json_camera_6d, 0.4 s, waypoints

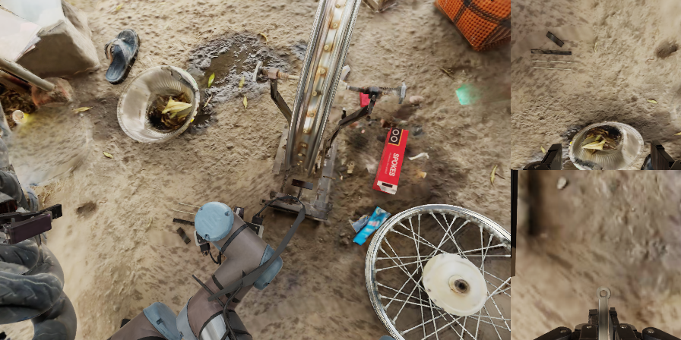R -55 193 767, 8 30 95, -23 93 -28, 13. L -408 69 456, 11 -19 97, -99 -10 9, 87. Camera 845, -8 -29 -95
{"right": {"position": [-0.055, 0.193, 0.767], "rotation": [0.969, 0.196, -0.149, -0.231, 0.932, -0.278], "gripper": 0.013}, "left": {"position": [-0.408, 0.069, 0.456], "rotation": [-0.082, 0.975, 0.204, -0.991, -0.102, 0.089], "gripper": 0.087}}

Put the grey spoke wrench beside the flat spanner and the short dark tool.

{"right": {"position": [-0.175, 0.227, 0.796], "rotation": [0.975, 0.176, -0.133, -0.207, 0.939, -0.276], "gripper": 0.000}, "left": {"position": [-0.408, 0.069, 0.456], "rotation": [-0.082, 0.975, 0.204, -0.991, -0.102, 0.089], "gripper": 0.087}}
